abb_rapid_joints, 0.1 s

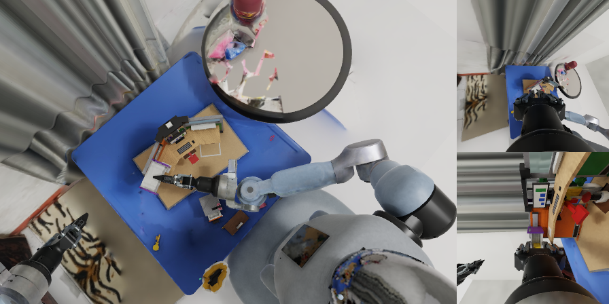R joints -49 70 -30 90 114 20 -13, 486 131 188, 81 58 1, 0 1 -100, 40. L joints -105 -59 162 -94 -135 40 45, 491 291 471, 28 -51 -82, -26 -86 44, 16. Camera 267 52 1304, 10 -11 -99, -73 -69 0
T_ROB_R: MoveAbsJ [-49.3,70.0,-29.9,90.4,113.6,20.3,-13.2], vmax, fine, tool0;
T_ROB_R: g_MoveTo 39.9;
T_ROB_L: MoveAbsJ [-104.8,-59.4,162.5,-93.7,-135.0,40.1,45.4], vmax, fine, tool0;
T_ROB_L: g_MoveTo 15.7;

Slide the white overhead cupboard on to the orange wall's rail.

T_ROB_R: MoveAbsJ [-49.2,69.8,-29.8,90.4,113.6,20.2,-13.2], vmax, fine, tool0;
T_ROB_R: g_MoveTo 0.0;
